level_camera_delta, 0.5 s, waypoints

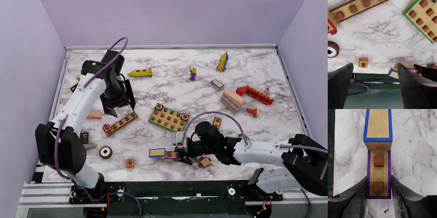R 51 895 299, -86 52 2, 2 0 100, 31. L -150 777 438, 11 98 17, 95 -16 28, 65. Camera 944, 0 87 50, 100 0 0

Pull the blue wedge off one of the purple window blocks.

R530441424478481499469 L567536467480490511501
